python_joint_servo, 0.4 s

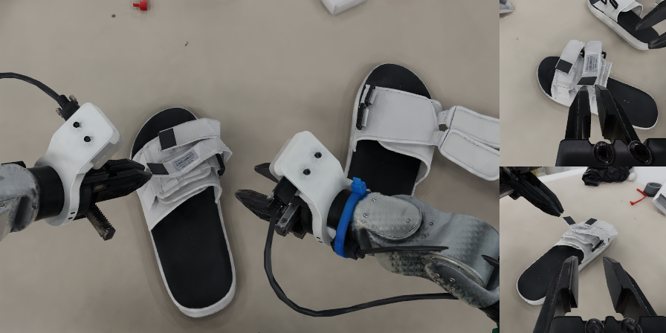R joints -53 -48 36 -16 68 42 -1, 335 2 111, 55 72 -43, 79 -61 -2, 29. L joints -87 75 -88 10 -81 18 -37, 359 122 110, 41 -67 -62, -83 -56 6, 7. Camera 83 28 661, 45 -4 -89, -8 -100 0
right.servo_j([-0.920, -0.835, 0.627, -0.285, 1.195, 0.737, -0.022])
right.gripper.move(0.029)
left.servo_j([-1.516, 1.302, -1.533, 0.178, -1.413, 0.314, -0.641])
left.gripper.move(0.007)

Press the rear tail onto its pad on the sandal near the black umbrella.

right.servo_j([-0.958, -0.646, 0.734, -0.326, 1.260, 0.878, -0.304])
right.gripper.move(0.023)
left.servo_j([-1.499, 1.220, -1.538, 0.395, -1.455, 0.354, -0.816])
